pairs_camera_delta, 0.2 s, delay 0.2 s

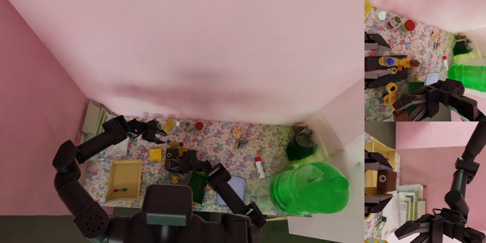R -79 234 1170, -100 -6 7, 8 -92 38, 44. L -105 96 1207, 75 37 55, -16 91 -39, 37. Camera 1399, 1 -40 -92

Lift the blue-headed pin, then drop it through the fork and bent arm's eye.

R: position x=-7 y=-10 z=-1 rotation rx=-0.6 ry=-1.2 rz=+1.3 grip=-44 | L: position x=+0 y=+0 z=+0 grip=+1
